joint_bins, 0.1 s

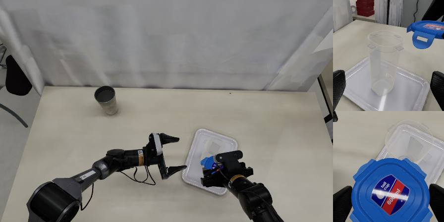R joints 18 61 -45 -1 43 7, 263 -211 219, 54 19 -82, 23 -97 -8, 87. L joints -31 112 -60 65 -51 -42, 325 -82 186, 21 -94 -26, -97 -23 5, 99. Camera 64 -37 992, 47 0 -88, 1 -100 1

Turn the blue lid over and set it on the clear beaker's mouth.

128 128 128 126 128 129 206 128 130 126 129 129 128 255
